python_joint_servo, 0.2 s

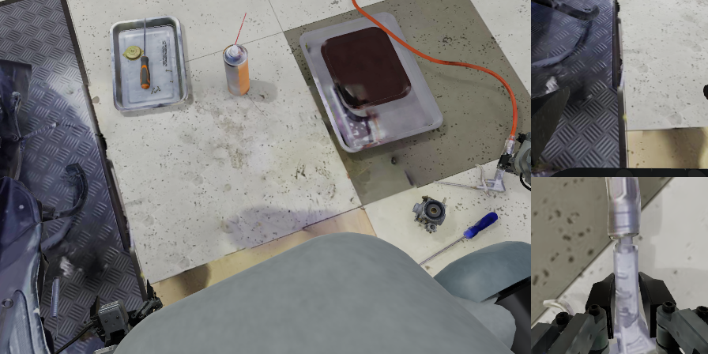R joints -68 31 4 37 94 -27 -1, 208 -771 21, 20 -23 -95, -75 -67 0, 20. L joints 116 -74 -30 -123 -11 14 -3, 295 220 233, 81 -9 -58, -12 -99 0, 101. Camera 77 1 1209, 30 -14 -94, -42 -91 0
right.servo_j([-1.187, 0.548, 0.078, 0.654, 1.633, -0.478, -0.018])
right.gripper.move(0.020)
left.servo_j([2.024, -1.294, -0.521, -2.149, -0.195, 0.239, -0.054])
left.gripper.move(0.101)

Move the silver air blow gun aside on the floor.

right.servo_j([-1.179, 0.553, 0.072, 0.636, 1.624, -0.476, -0.031])
right.gripper.move(0.050)
